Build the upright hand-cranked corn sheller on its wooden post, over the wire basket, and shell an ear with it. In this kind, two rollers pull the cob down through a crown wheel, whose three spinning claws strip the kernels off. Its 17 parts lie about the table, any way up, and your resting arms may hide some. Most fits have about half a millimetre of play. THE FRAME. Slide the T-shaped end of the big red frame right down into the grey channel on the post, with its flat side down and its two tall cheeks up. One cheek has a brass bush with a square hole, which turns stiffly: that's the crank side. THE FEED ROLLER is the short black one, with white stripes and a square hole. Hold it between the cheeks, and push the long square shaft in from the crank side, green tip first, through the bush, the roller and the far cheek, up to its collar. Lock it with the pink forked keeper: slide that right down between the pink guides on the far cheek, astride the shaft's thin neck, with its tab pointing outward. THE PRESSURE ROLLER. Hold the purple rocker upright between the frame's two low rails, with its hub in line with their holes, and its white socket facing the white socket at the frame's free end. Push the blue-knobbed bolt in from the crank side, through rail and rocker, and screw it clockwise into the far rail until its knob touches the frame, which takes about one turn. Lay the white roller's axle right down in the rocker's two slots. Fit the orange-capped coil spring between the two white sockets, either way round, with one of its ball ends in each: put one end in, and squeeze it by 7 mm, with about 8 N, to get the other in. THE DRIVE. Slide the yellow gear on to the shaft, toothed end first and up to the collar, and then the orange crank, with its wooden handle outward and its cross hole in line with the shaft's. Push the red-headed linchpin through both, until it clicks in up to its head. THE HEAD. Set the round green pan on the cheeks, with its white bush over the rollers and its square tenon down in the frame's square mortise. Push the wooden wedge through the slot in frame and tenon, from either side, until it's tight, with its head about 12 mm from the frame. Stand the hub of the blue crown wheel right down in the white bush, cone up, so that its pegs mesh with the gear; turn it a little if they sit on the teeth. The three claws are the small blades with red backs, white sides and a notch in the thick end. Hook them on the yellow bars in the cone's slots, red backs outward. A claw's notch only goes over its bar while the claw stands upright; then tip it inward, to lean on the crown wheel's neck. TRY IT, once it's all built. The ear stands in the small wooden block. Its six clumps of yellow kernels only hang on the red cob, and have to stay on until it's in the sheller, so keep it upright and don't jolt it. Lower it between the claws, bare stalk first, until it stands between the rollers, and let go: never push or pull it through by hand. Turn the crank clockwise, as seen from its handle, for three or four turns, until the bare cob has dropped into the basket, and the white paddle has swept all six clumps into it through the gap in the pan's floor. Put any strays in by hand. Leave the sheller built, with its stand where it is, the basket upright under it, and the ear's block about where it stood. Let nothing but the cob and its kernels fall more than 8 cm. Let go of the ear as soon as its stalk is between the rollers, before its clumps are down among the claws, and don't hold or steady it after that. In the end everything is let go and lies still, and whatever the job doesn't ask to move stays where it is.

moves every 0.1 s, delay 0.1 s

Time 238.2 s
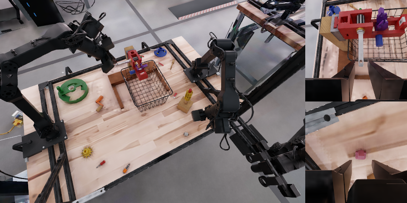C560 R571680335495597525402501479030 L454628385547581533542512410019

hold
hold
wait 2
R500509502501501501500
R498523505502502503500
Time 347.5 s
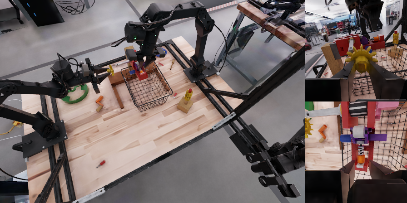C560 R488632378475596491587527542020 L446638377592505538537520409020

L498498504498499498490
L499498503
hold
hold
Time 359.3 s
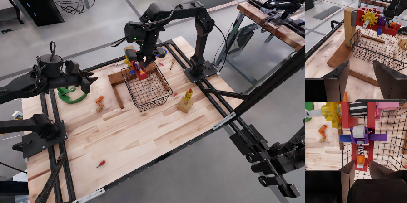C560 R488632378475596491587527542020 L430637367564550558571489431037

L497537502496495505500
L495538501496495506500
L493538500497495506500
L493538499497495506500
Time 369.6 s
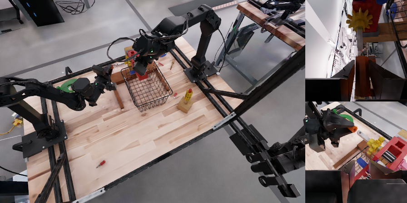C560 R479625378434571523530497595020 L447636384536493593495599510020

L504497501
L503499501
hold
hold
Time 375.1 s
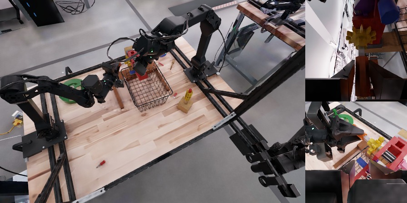C560 R479625378434571523530497595020 L456635388537492592494599511020

L507500502
L507500502
L505500501
L504501501
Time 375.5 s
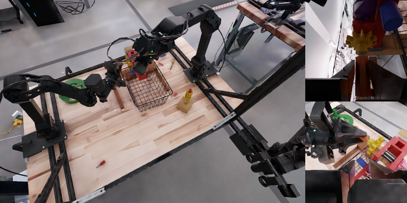C560 R479625378434571523530497595020 L459635389537492593495599511020

L505501502
L506500502
L504501501
L502500500
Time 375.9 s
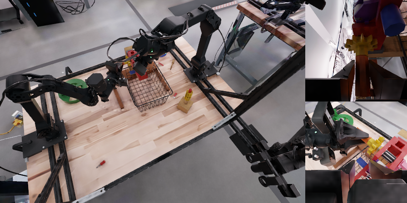C560 R479625378434571523530497595020 L460635390537492593495599511020

hold
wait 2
L501500500500500500514
L501499500500500500510
L501500500500500500508
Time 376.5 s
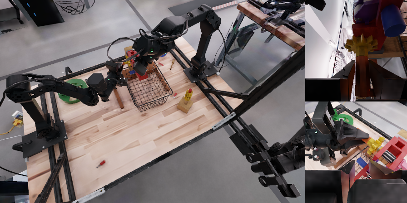C560 R479625378434571523530497595020 L461635390537492593495599510025

hold
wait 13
L497501493
L494502486
L493503479
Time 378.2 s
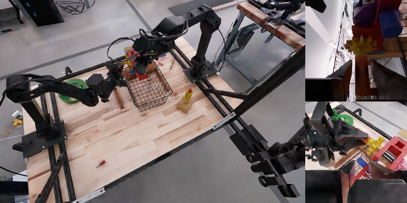C560 R479625378434571523530497595020 L461635389537492593495599510029

L492502477
L507504476495506500500
L522507477490512499500
L520504485492510498500
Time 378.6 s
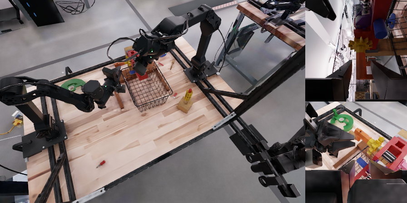C560 R479625378434571523530497595020 L460637380541496591495600507029

L521504486491509499500
L526504484488511499500
L529507478484512500500
L526507477483512499500
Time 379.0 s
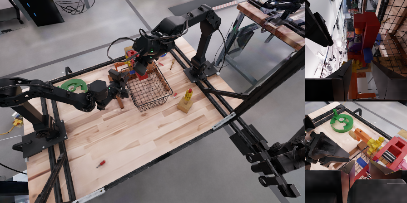C560 R479625378434571523530497595020 L470639373554509584496600491029

L521507476482510500500
L518507474482510501500
L514506472482508501500
L510507472481508502500
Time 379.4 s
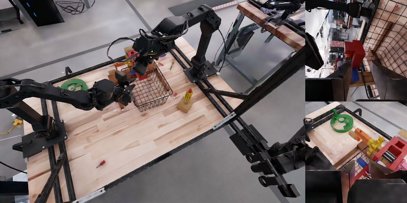C560 R479625378434571523530497595020 L478642363564529571493594468029

L505506471480506503500
L503506470480505503500
L498505470481503504500
L495504469481503504500
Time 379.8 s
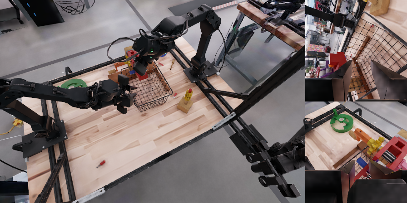C560 R479625378434571523530497595020 L480645351567549555486582444029

L490504469480502506500
L488502469480501506500
L485502470481499507500
L483503470481498508500
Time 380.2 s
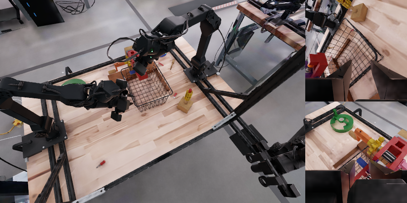C560 R479625378434571523530497595020 L476647339563567539480563425029

L484507470482497509500
L486510471482496509500
L489514473483496509500
L490518474483495510500
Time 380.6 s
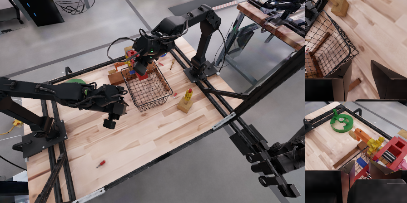C560 R479625378434571523530497595020 L470649327553582523478540411029

L492520474484494511500
L493523474484493512500
L494522475485492512500
L493523475486492513500
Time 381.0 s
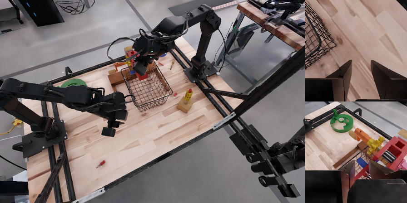C560 R479625378434571523530497595020 L466658317538592508482516403029

L492521475487491513500
L491520475487491513500
L490518477489490514500
L489518478490490515500
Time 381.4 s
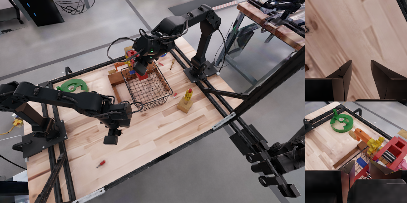C560 R479625378434571523530497595020 L463666307520598495494496400029

L488515477490490514500
L488514478491489514500
L487513478492489515500
L487513479493489516500
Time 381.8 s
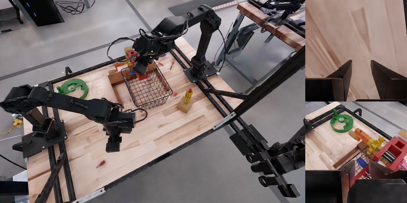C560 R479625378434571523530497595020 L459671300504599486508485401029

L486512480494489516500
L487510481495488516500
L486508480496488517500
L487507480496488516500
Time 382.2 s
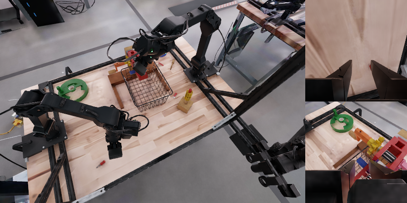C560 R479625378434571523530497595020 L453676291483596476530482406029

L486507482497488517500
L487506482498489517500
L487505483499489516500
L489505485499490514500
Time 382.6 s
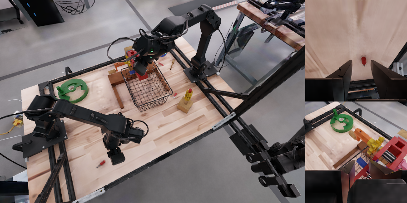C560 R479625378434571523530497595020 L448679284468590469546486412029

L492503490500493511500
L494503493500496507500
L495504494500497504500
L495505494500497504500
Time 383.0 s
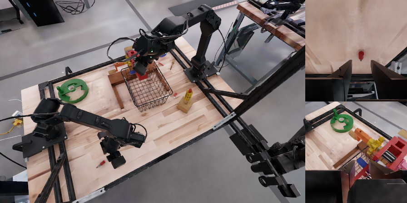C560 R479625378434571523530497595020 L445680280458584465557494418029

L496504495500498503500
L497503496500498503500
L496503497500498503500
L497503497
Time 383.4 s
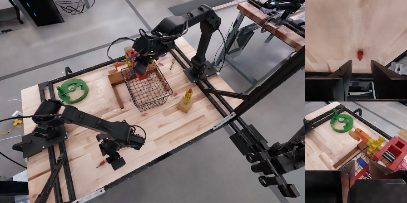C560 R479625378434571523530497595020 L443681278456582464559496419029

L497503496500499502500
L498502497
L499501499
hold
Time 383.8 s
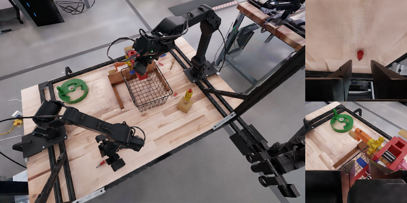C560 R479625378434571523530497595020 L442682277455581464561498420029

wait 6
L496507496
L488519491
L485521490
L492512495
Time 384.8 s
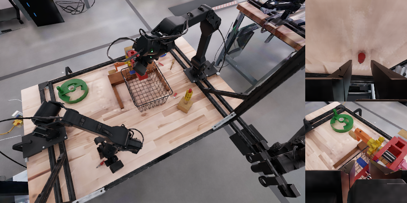C560 R479625378434571523530497595020 L439687275454581464561499420029

L498502499
hold
hold
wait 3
L499500500501500501471
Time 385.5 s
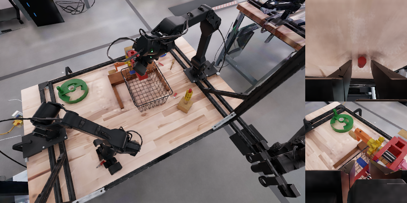C560 R479625378434571523530497595020 L438689274454581463561498421029

L500500500501500500471
L500500500500500500483
L500500500500500500490
L500500500500500500490
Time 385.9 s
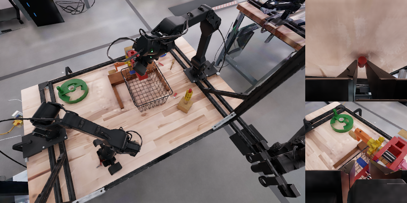C560 R479625378434571523530497595020 L438689274454581464561499421012

L500500500500500500490
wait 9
L502485501500500499490
L503469503500500498490
L511465517498500490490
L518469530496500484490
L520471536497500481490
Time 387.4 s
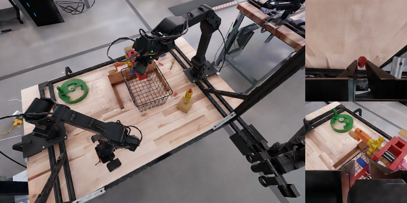C560 R479625378434571523530497595020 L441678278461584462561493421012

L517472537498501481490
L515471538500501480490
L512472540501501480490
L508471540503501481490
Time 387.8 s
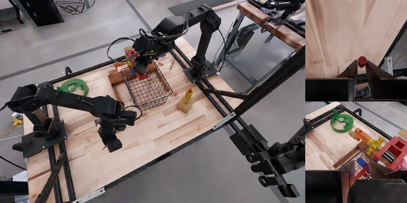C560 R479625378434571523530497595020 L448667293485591461556475421012

L506472541504500481490
L503471542506500481490
L501471541507500482490
L501476537508501485490
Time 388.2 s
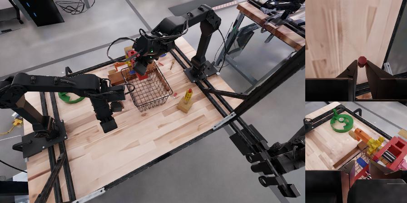C560 R479625378434571523530497595020 L450657308507593465549466419012

L504480534508501486490
L504485528507500489490
L506486528507500490490
L508486530509500490490
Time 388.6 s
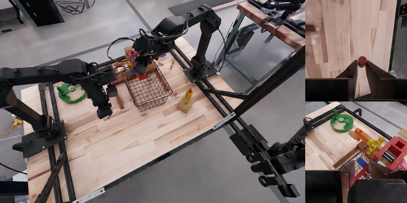C560 R479625378434571523530497595020 L452648323526593476541467415012

L507486530509500490490
L507487531509499491490
L508486532509499491490
L509487533510499491490
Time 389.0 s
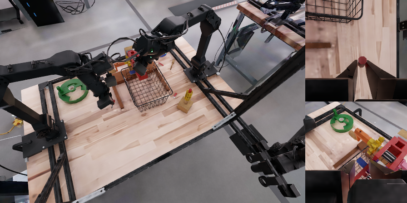C560 R479625378434571523530497595020 L455643335538591487537472412012

L508486533510500491490
L506487534510499492490
L506486535511499493490
L504485535511498494490
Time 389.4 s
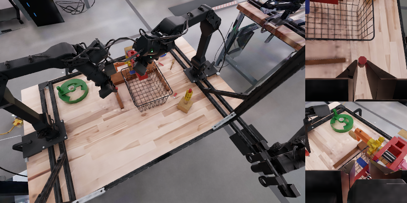C560 R479625378434571523530497595020 L457638347548588498535478409012

L503484534511499494490
L502484534511499494490
L501491521507499496490
L498490521507498497490
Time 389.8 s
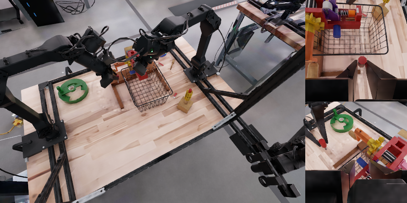C560 R479625378434571523530497595020 L459632361556582512536490407012

L497487527510498497490
L497482533512498495490
L498489521508499497490
L498491516506499498490
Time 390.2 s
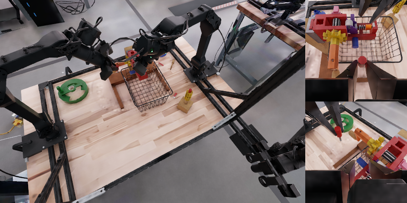C560 R479625378434571523530497595020 L458627373560576525538501407012

L497490516506499498490
L497490518506498498490
L497493514505498499490
L498494510504499499490
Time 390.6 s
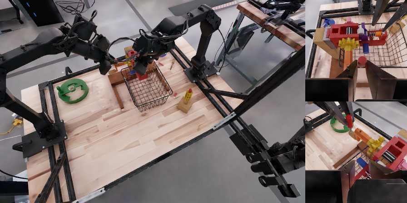C560 R479625378434571523530497595020 L457623378561573531539506408012

L498495509503500499490
L499499507502500499490
L499503506502499500490
L499504504
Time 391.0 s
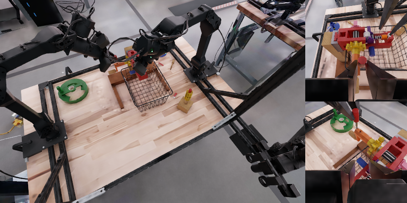C560 R479625378434571523530497595020 L456622382562570535541510409012

L499503503501500500490
L499504504
L499505504501500500490
L499504503
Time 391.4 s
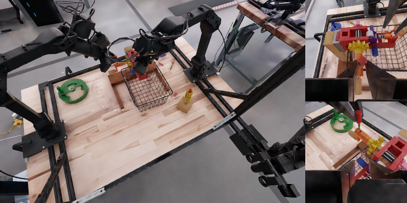C560 R479625378434571523530497595020 L456623384561570537541511410012

L499502502
L500500500
hold
hold
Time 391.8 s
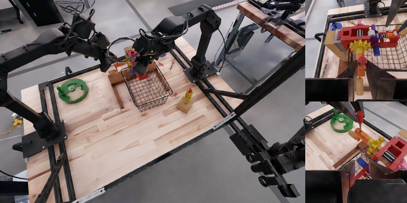C560 R479625378434571523530497595020 L455624385561570537541512410012

hold
L500502500
L498505501
L499506500
L500503499
hold
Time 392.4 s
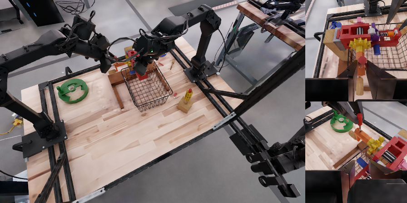C560 R479625378434571523530497595020 L455625385561570537541512410012

hold
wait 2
L500502500
L500504501
L500507501
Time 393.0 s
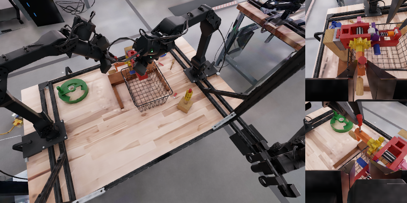C560 R479625378434571523530497595020 L455626385561570537541512410012

L499506501
L499506501
L500505501
L499504501
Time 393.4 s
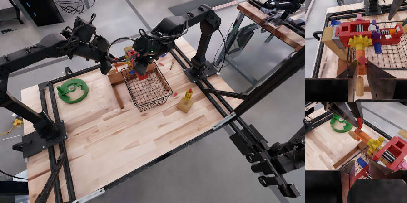C560 R479625378434571523530497595020 L455628385561570537541512410012

L500503501
L500502501
hold
hold
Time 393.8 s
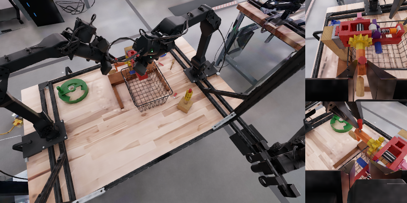C560 R479625378434571523530497595020 L455629385561570537541512410012

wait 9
L500503500
L500505501
L500507501
L500505501
L499505501
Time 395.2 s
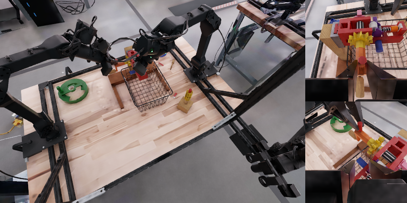C560 R479625378434571523530497595020 L455630385561570537541512410012

L499505500
L500505501
L500504501
L500503501
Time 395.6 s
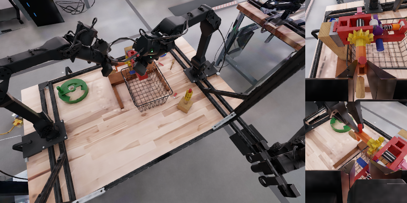C560 R479625378434571523530497595020 L455632386562570537541512410012

hold
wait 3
L500501500499499501514
L500501500499499501510
L500501500500500500508
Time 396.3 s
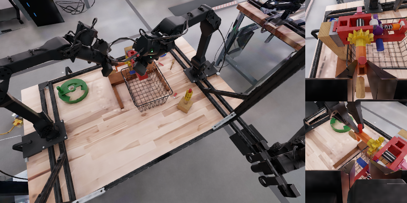C560 R479625378434571523530497595020 L455632386562570537541512409012

hold
hold
hold
hold
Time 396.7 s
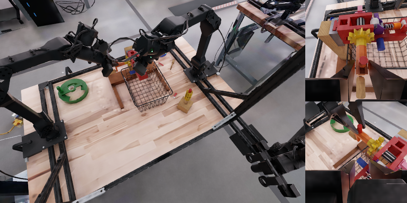C560 R479625378434571523530497595020 L455633386561570537541512410021

hold
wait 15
L486496498499499503540
L471492497498497506540
L476492497499498504529
